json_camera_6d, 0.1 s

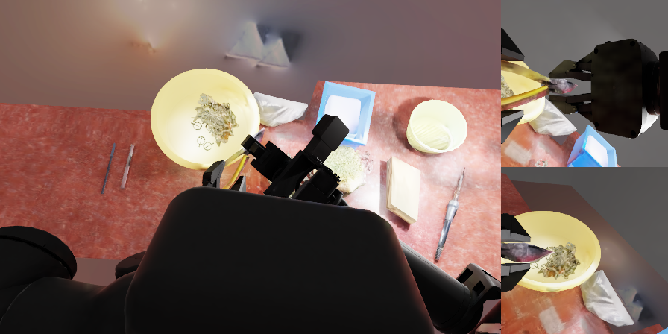R 6 -40 768, -43 -41 80, 64 49 59, 24. L -43 13 771, 27 -86 42, 63 49 60, 54. Camera 900, 0 -31 -95
{"right": {"position": [0.006, -0.040, 0.768], "rotation": [0.641, -0.765, -0.052, 0.637, 0.494, 0.592], "gripper": 0.024}, "left": {"position": [-0.043, 0.013, 0.771], "rotation": [0.725, -0.104, -0.681, 0.633, 0.492, 0.598], "gripper": 0.054}}

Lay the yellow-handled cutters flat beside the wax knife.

{"right": {"position": [0.005, -0.041, 0.767], "rotation": [0.641, -0.765, -0.052, 0.636, 0.493, 0.593], "gripper": 0.042}, "left": {"position": [-0.043, 0.014, 0.772], "rotation": [0.725, -0.104, -0.680, 0.631, 0.496, 0.597], "gripper": 0.014}}
